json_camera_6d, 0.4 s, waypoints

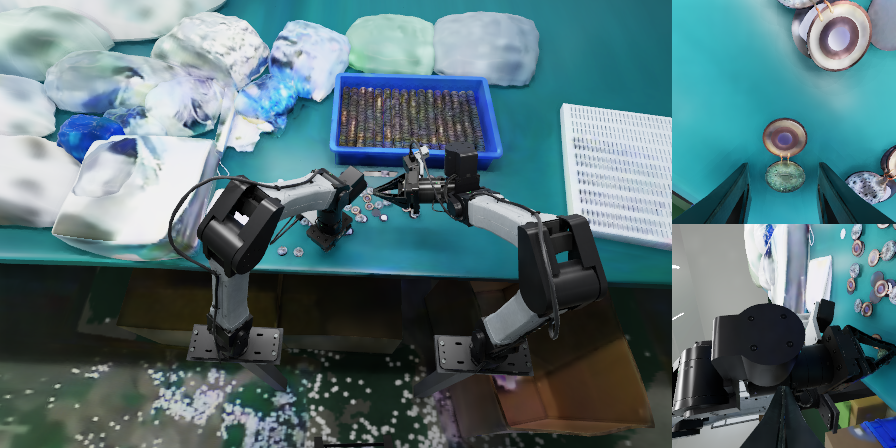R 97 -73 868, -97 0 24, 21 49 85, 0. L -15 47 994, 0 49 87, 64 -67 38, 44. Camera 906, -1 -48 -88
{"right": {"position": [0.097, -0.073, 0.868], "rotation": [0.120, -0.872, 0.474, 0.206, 0.489, 0.848], "gripper": 0.000}, "left": {"position": [-0.015, 0.047, 0.994], "rotation": [-0.766, -0.560, 0.314, 0.642, -0.667, 0.378], "gripper": 0.044}}

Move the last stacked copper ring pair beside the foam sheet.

{"right": {"position": [0.098, -0.073, 0.868], "rotation": [0.123, -0.874, 0.470, 0.208, 0.486, 0.849], "gripper": 0.000}, "left": {"position": [-0.014, 0.049, 0.996], "rotation": [-0.764, -0.558, 0.325, 0.645, -0.671, 0.365], "gripper": 0.014}}
